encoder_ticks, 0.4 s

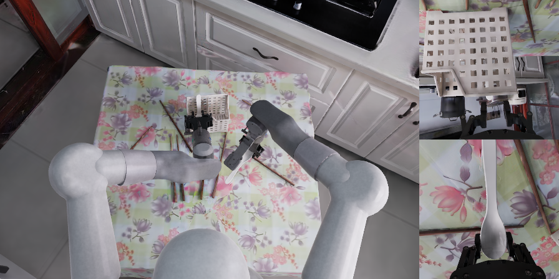R joints 95 23 -121 -65 14 -17 65, 505 -137 62, -1 4 -100, 58 81 2, 37. L joints -105 10 125 -92 38 20 -62, 588 48 177, 83 11 -55, -13 99 0, 25. Camera 39 1 1243, 40 0 -92, 2 -100 1
3134,2306,677,1311,2206,1859,2789,37,855,2158,3474,1004,2481,2278,1348,25

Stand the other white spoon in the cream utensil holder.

3229,2335,651,1222,2159,1868,2729,0,846,2175,3475,957,2477,2283,1339,25
